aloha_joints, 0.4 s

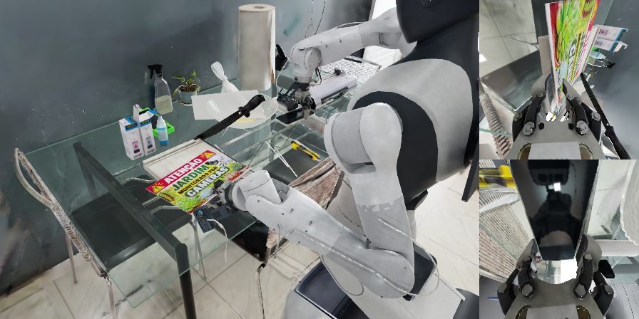R joints -151 63 132 -81 10 -42 60, 477 -206 91, 0 1 -100, 99 -11 0, 77. L joints 124 -86 -116 -134 -13 49 -22, 354 359 61, 83 -4 -56, 56 9 82, 16. Camera -252 825 727, 60 -56 -57, -69 -73 0
[2.160, -1.504, -2.018, -2.338, -0.220, 0.855, -0.379, 0.12, -2.643, 1.096, 2.309, -1.417, 0.166, -0.732, 1.044, 0.61]

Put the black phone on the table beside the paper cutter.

[2.236, -1.498, -2.026, -2.373, -0.271, 0.819, -0.352, 0.13, -2.726, 1.127, 2.350, -1.386, 0.117, -0.705, 1.013, 0.28]
